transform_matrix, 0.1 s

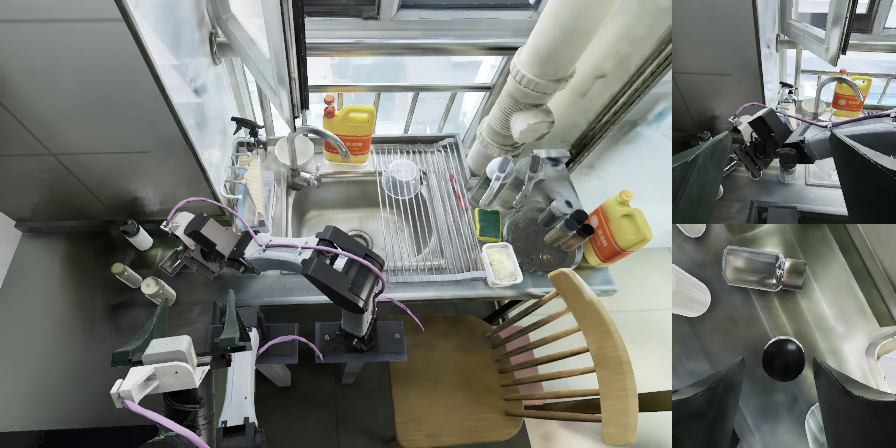R 191 253 94, 34 68 -65, 90 -44 1, 60. L -38 131 459, 98 11 18, 11 -99 0, 87. Camera -193 -47 962, 48 -3 -88, -3 -100 2
right matrix: 0.281 0.899 0.336 0.191 0.588 -0.438 0.680 0.253 0.758 0.006 -0.652 0.094; gripper: 0.060
left matrix: -0.178 0.107 0.978 -0.038 -0.021 -0.994 0.105 0.131 0.984 -0.002 0.179 0.459; gripper: 0.087

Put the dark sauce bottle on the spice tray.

right matrix: 0.301 0.888 0.347 0.193 0.585 -0.459 0.669 0.254 0.753 0.002 -0.658 0.085; gripper: 0.059
left matrix: -0.176 0.107 0.978 -0.037 -0.022 -0.994 0.105 0.131 0.984 -0.003 0.178 0.459
